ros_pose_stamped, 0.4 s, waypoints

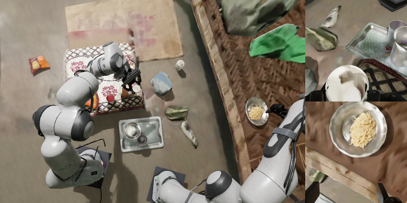R 536 -579 592, 0 0 -100, -52 -85 0, 85. L 534 120 239, -40 -62 -68, -84 55 0, 49. Camera 289 115 1386, 17 -10 -98, 28 -95 15
right_pose: {position: {x: 0.5362, y: -0.5788, z: 0.5916}, orientation: {x: 0.962, y: -0.271, z: 0.000, w: 0.001}}
right_gripper: {position: 0.0853}
left_pose: {position: {x: 0.5338, y: 0.1203, z: 0.2388}, orientation: {x: 0.434, y: -0.806, z: 0.193, w: 0.353}}
left_gripper: {position: 0.0492}

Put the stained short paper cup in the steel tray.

right_gripper: {position: 0.0859}
left_pose: {position: {x: 0.4316, y: -0.0083, z: 0.2043}, orientation: {x: 0.225, y: -0.884, z: 0.125, w: 0.390}}
left_gripper: {position: 0.0489}
